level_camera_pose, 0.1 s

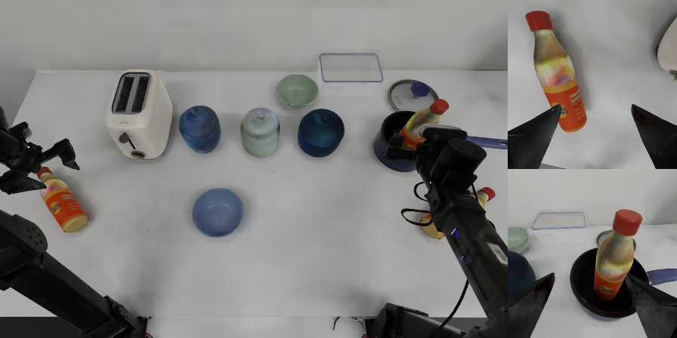R 394 589 378, 13 42 90, 99 -3 -13, 88. L -490 632 294, 9 99 6, 86 -11 51, 88. Camera 758, -1 90 44, 100 1 0
R599647345513542590599497487088 L377658323509599506586489551088

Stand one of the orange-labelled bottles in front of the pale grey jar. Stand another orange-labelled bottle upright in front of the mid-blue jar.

R602650343519543588598499479088 L371660321506600502581494559088
